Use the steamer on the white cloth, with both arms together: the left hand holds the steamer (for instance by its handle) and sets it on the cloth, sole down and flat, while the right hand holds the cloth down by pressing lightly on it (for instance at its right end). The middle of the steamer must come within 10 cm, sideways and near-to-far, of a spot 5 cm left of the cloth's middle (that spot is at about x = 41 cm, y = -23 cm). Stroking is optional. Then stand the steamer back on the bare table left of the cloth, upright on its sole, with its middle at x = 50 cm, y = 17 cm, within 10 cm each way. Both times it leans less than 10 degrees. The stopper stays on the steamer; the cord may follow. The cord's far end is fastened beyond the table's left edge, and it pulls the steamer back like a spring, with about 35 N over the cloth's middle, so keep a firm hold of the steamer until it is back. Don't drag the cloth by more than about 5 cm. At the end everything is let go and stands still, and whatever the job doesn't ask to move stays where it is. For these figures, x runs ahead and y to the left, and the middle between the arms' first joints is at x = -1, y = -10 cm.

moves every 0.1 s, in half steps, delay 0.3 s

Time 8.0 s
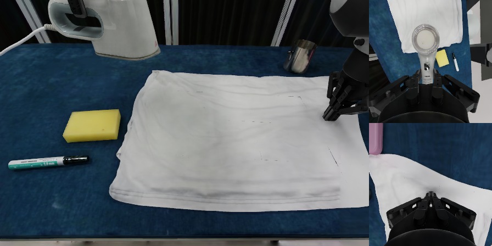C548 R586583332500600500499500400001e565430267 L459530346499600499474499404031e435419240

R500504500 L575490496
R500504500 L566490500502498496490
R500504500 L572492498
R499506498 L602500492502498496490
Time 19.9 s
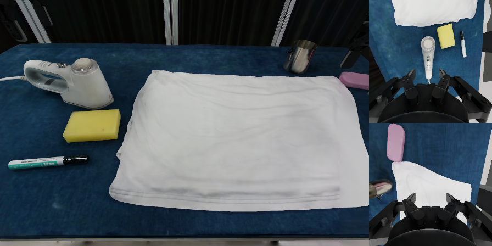C548 R586558332500600500500500400085e562421246 L424544353500600500482500402066e431421250

hold
hold
hold
hold
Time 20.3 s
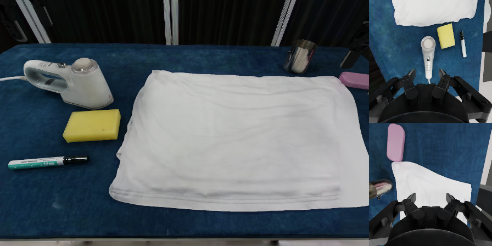C548 R586558332500600500500500400085e562421246 L424544353500600500482500402066e431421250

hold
hold
hold
hold
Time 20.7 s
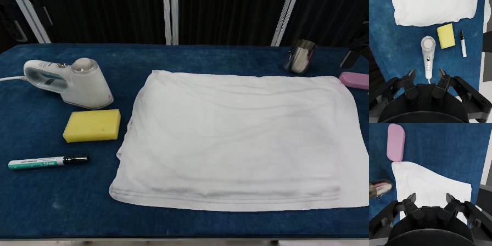C548 R586558332500600500500500400085e562421246 L424544353500600500482500402066e431421250

hold
hold
hold
hold
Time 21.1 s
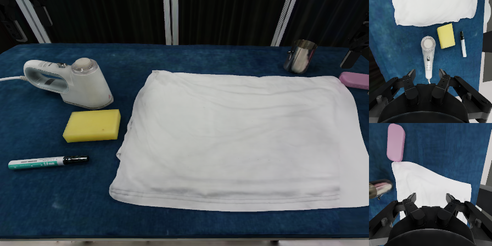C548 R586558332500600500500500400085e562421246 L424544353500600500482500402066e431421250

done
